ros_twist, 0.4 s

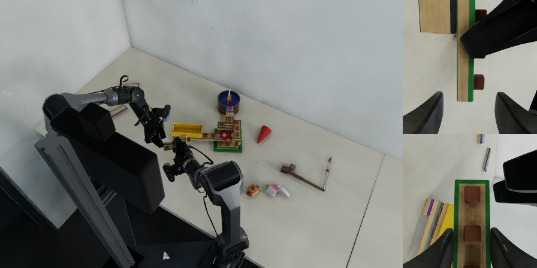R 227 67 133, 50 79 -35, 9 35 93, 31. L 212 128 152, 1 -45 -89, -88 -43 21, 44. Camera -346 -411 1176, 51 33 -79, 53 -85 -1

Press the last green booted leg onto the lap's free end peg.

right_twist: {linear: {x: 0.047, y: 0.010, z: -0.003}, angular: {x: 0.10, y: 0.46, z: -0.23}}
right_gripper: {position: 0.000}
left_twist: {linear: {x: 0.060, y: 0.037, z: 0.104}, angular: {x: -0.03, y: -0.33, z: 0.47}}
left_gripper: {position: 0.058}
